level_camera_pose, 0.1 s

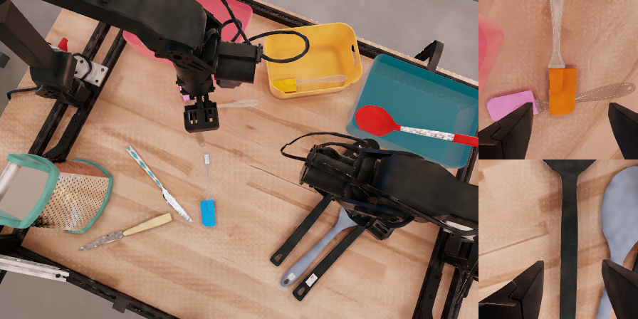R 192 603 28, 1 100 0, 76 -1 -64, 37. L -78 609 232, -1 100 0, 12 0 -99, 51. Camera 700, 0 99 17, 100 0 0
R548651257501600500576499436037 L480652308499600500512500401051

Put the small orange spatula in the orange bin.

R548651257501600500577499436038 L480656308499600500512500401051
